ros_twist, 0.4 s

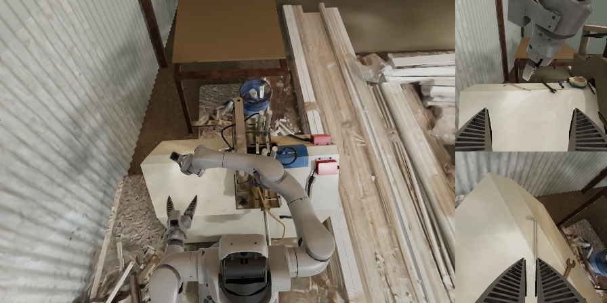R 546 260 81, 48 27 -84, 82 -48 31, 14. L 338 254 120, 93 -2 -37, -1 -100 1, 117. Camera -101 31 1326, 49 0 -87, -3 -100 -2

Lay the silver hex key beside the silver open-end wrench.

right_twist: {linear: {x: -0.002, y: 0.000, z: 0.001}, angular: {x: 0.00, y: 0.00, z: 0.00}}
right_gripper: {position: 0.014}
left_twist: {linear: {x: 0.000, y: 0.000, z: 0.000}, angular: {x: 0.00, y: 0.00, z: 0.00}}
left_gripper: {position: 0.117}
